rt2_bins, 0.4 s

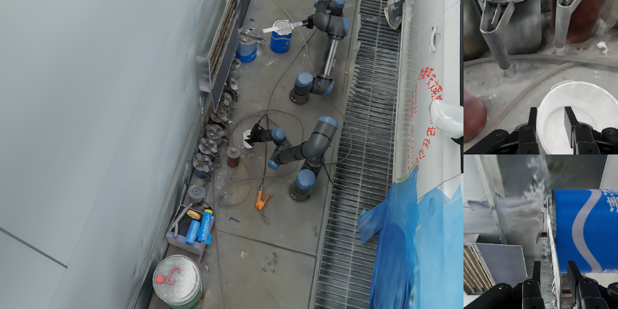R 0 -921 208, 94 34 2, 2 1 -100, 28. L 373 77 118, 62 -25 -74, -39 -92 -1, 29. Camera 433 1405 2482, 1 -45 -89, -100 -7 2

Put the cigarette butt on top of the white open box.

0 99 142 129 128 128 128 173 108 136 153 127 128 128 168
